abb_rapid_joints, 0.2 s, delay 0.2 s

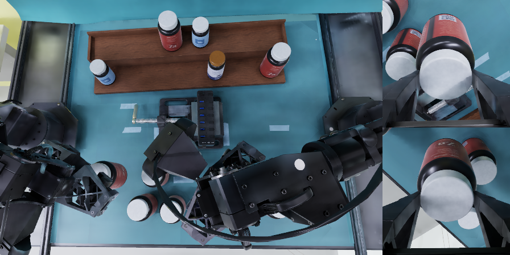R joints 19 23 -34 0 103 57, -149 -35 253, 1 -4 -100, 79 -61 3, 49. L joints -27 -14 19 0 84 101, -126 212 218, 1 0 -100, 62 78 1, 47. Camera -133 4 676, 22 3 -97, -1 -100 -3
T_ROB_R: MoveAbsJ [19.4,23.2,-33.9,-0.4,103.2,57.1], vmax, fine, tool0;
T_ROB_R: g_MoveTo 48.6;
T_ROB_L: MoveAbsJ [-26.5,-14.3,19.1,0.2,84.1,101.2], vmax, fine, tool0;
T_ROB_L: g_MoveTo 47.0;

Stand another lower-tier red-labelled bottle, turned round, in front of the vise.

T_ROB_R: MoveAbsJ [23.6,28.8,-39.6,-0.6,102.1,72.1], vmax, fine, tool0;
T_ROB_R: g_MoveTo 34.7;
T_ROB_L: MoveAbsJ [-33.9,-11.6,20.1,-0.2,81.2,107.1], vmax, fine, tool0;
T_ROB_L: g_MoveTo 35.4;
